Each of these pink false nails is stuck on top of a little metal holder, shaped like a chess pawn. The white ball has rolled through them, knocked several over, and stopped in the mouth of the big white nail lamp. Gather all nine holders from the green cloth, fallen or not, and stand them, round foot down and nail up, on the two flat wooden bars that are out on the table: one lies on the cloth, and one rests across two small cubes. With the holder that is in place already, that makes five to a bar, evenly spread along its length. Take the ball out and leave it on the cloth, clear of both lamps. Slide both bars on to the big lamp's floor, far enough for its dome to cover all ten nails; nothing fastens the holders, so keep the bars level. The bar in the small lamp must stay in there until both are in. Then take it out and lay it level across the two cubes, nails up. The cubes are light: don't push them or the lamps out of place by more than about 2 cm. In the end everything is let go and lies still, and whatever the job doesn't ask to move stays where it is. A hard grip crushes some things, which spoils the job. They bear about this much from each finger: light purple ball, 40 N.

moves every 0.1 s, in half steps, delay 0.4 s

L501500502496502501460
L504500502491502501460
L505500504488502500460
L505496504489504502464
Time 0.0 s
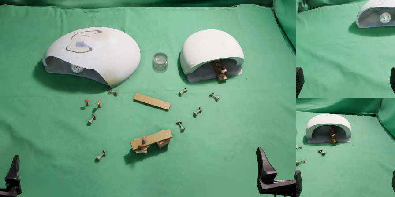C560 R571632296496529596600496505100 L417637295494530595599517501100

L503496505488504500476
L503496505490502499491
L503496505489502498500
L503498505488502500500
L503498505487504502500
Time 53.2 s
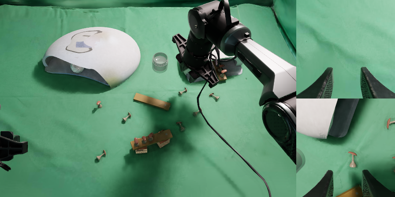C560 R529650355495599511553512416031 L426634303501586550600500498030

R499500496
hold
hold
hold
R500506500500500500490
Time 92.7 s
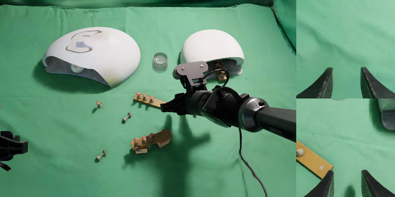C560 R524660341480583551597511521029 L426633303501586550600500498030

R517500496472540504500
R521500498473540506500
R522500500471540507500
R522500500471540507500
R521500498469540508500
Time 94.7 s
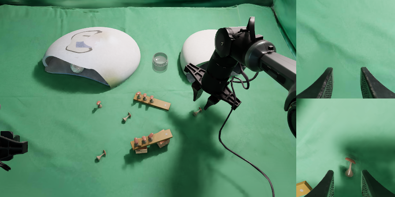C560 R538660339484598491568504427029 L426633303501586550600500498030

R501496502
R502496503
R502498503
hold
hold
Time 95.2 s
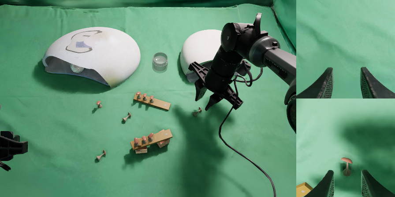C560 R538660338480597485563501422029 L426633303501586550600500498030

hold
R496522498
R489542495500498500500
R487552494
R485554495
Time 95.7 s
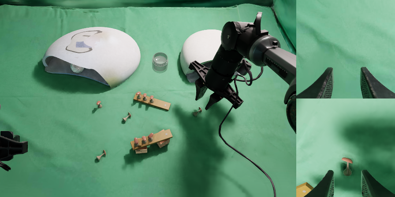C560 R539660339480597485562501422029 L426633303501586550600500498030

R486534497
R489518498
R491508497
R493506497
R492506498501496502495
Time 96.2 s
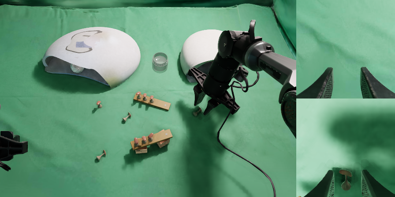C560 R538667338480597484561499421029 L426633303501586550600500498030

R492504498501496502495
R493504497500498500494
R496502498502498499494
R499502498500500500494
R500500500500500500494
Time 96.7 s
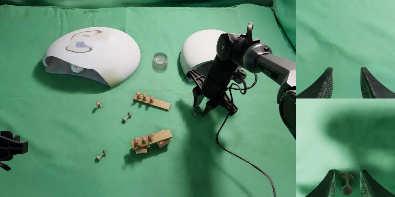C560 R538668338480597484561499421026 L426633303501586550600500498030

R501500502500500500494
R501500502500500500494
R501500502500500500495
R501500502500500500495
R500500500500500500495
